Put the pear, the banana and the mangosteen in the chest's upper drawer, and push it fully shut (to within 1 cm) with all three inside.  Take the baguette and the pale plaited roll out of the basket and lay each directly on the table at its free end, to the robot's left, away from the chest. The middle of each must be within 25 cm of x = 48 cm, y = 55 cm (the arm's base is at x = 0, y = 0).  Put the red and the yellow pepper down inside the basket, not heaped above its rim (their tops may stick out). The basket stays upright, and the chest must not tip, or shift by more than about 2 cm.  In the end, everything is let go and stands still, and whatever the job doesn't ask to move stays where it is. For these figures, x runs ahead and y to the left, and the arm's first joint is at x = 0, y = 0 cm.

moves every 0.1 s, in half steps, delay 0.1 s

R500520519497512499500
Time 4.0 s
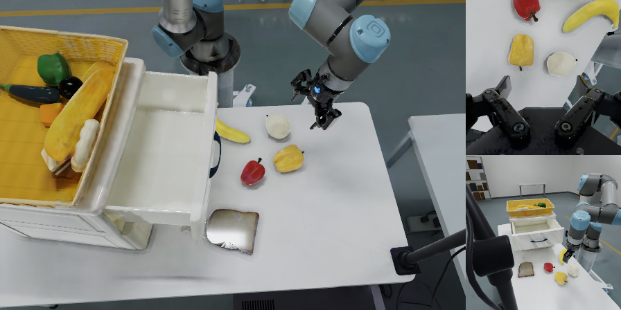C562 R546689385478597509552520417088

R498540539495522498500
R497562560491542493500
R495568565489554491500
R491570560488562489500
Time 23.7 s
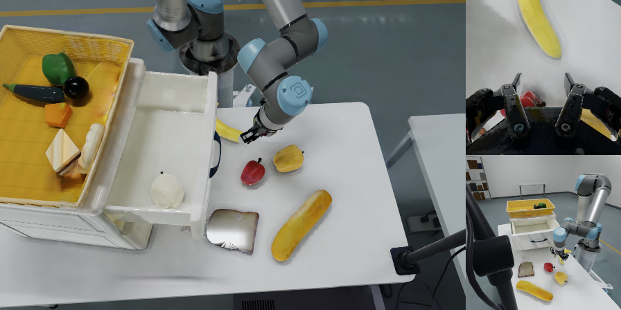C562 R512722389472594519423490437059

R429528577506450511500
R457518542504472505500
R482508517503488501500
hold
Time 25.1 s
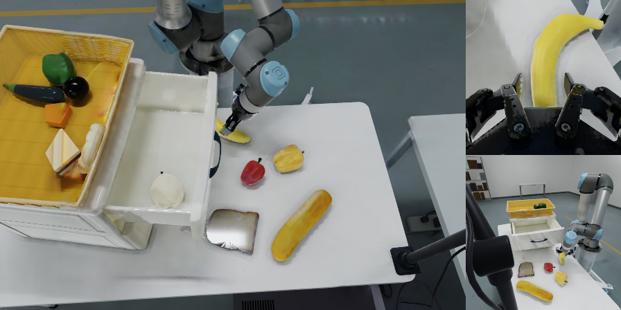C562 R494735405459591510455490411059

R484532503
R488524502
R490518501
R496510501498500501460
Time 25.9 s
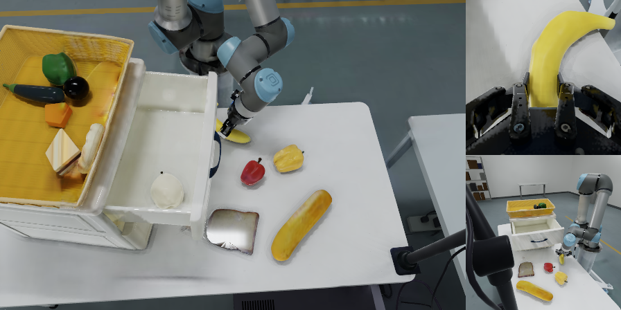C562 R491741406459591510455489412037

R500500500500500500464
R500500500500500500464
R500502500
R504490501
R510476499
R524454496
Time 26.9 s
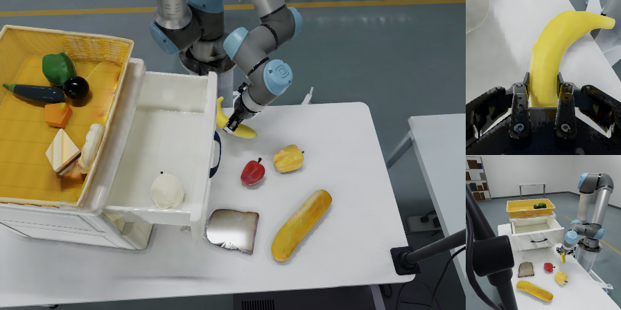C562 R497731405459591511454489412037

R514482497
hold
hold
R521466493499504498490
R542432488499506498490
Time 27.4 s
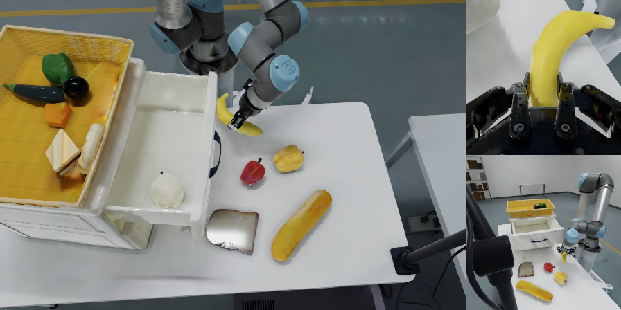C562 R500727404460591512453490412037

R561392475501510496490
R560380471501512497490
R550368460501514496490
R538366457501514496490
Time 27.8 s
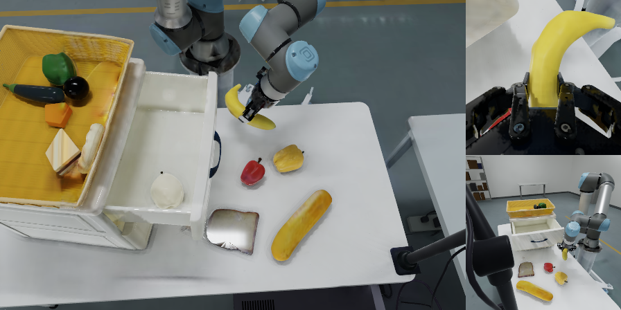C562 R510708400462591515447492416037

R520366447502516495490
R510368444502518495490
R489372436502518495490
R477374434502518493490
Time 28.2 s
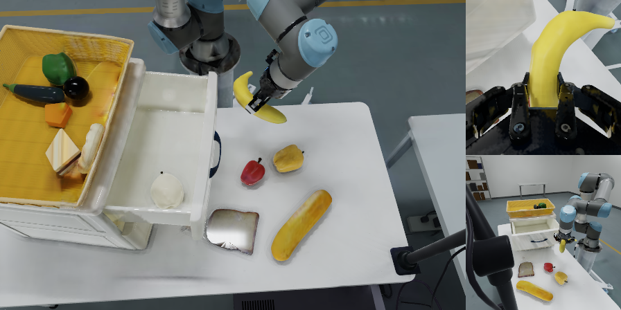C562 R513683390467592519438494421037

R458382428502520493490
R449388427502520495490
R430400425502518495490
R421408426502518495490
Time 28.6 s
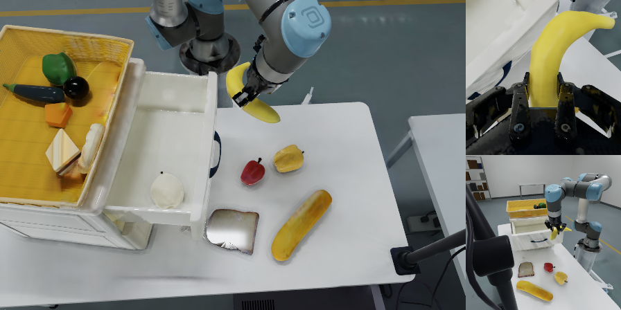C562 R506662377473593524429498429037

R404424425502518495490
R396434426502516495490
R384462434502514495490
R382480439502512495490
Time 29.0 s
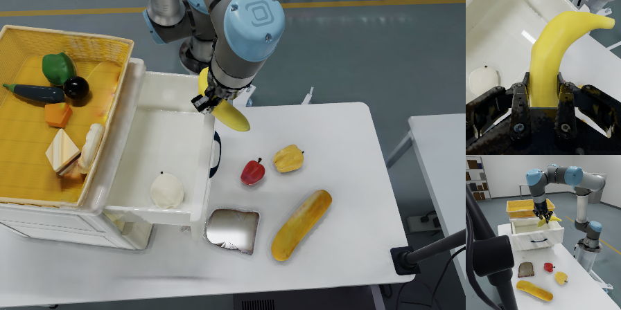C562 R488648363479594528422501437037

R390514457501512497490
R398536469501510497490
R422572495501508497490
R435592508501508497490
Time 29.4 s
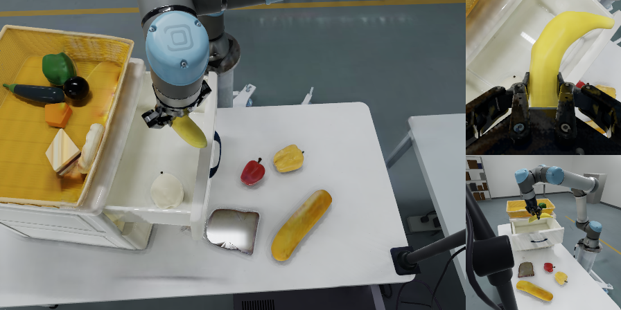C562 R469651356483594530418503443037

R459612529
R468616536
R480616541
R481610536
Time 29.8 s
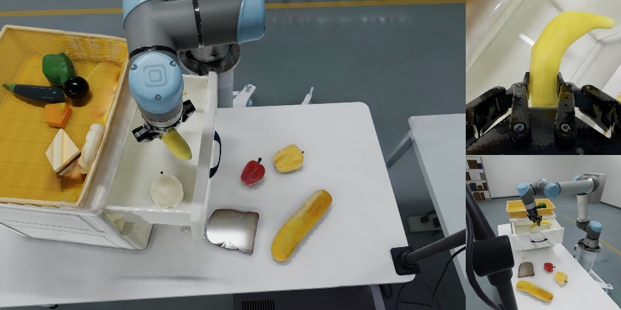C562 R461671360485594531416504446037

R486596532
R485586531
R488572525
R489566523
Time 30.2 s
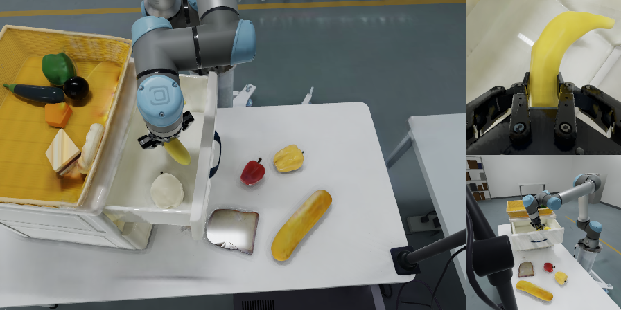C562 R458689366485594531416504446037

R491552518
R493544515
R493530511
R494524508
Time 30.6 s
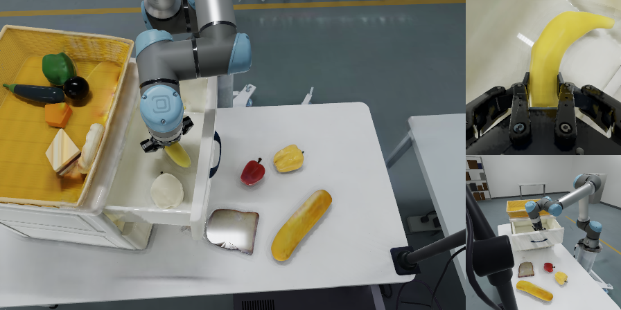C562 R457699370485594531416504446037

R497510503500500500516
R498504501500500500516
R500500500500500500516
R500500500500500500510
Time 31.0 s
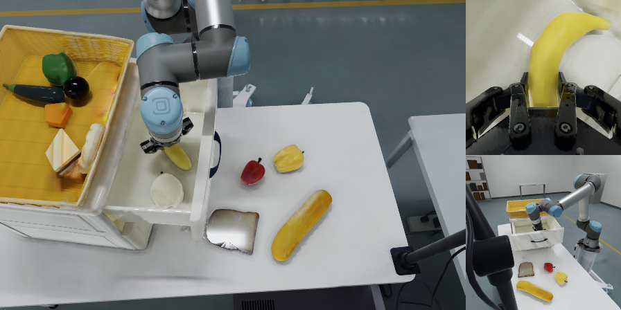C562 R456701370485594531416504446047

hold
hold
R505468490
R510434480500498500500
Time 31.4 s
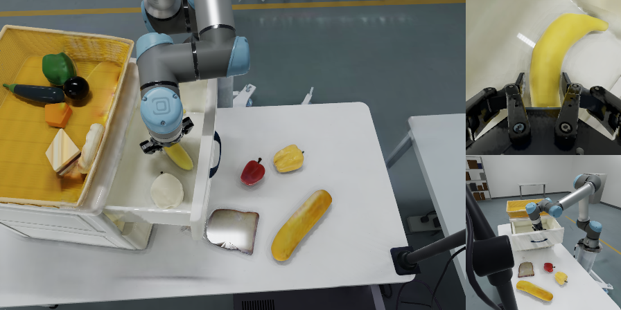C562 R456700370485594531416504446052

R517388471500490500523
R519368470499482498523
R519350476497474499521
R516348486496472499509
